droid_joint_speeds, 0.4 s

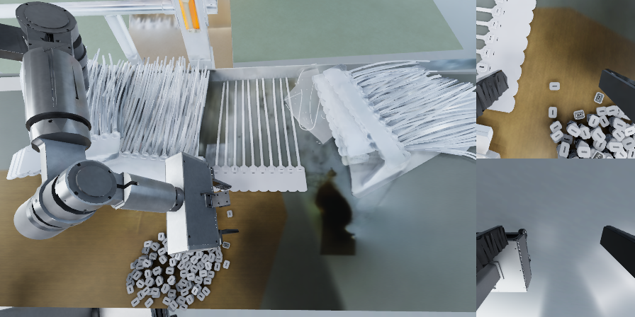R joints 121 -61 -71 -103 10 140 -7, 416 -525 110, 1 0 -100, 0 -100 0, 96. L joints 26 78 3 -80 -36 80 -83, 562 100 66, 49 -9 -87, -17 -99 0, 96. Camera 555 -1 556, 13 40 -91, 94 -33 -1

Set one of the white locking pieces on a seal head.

[0.00, 0.00, 0.00, 0.00, 0.00, 0.00, 0.00, 0.00, 0.03, 0.00, 0.02, 0.04, 0.03, -0.05, -0.01, 0.44]
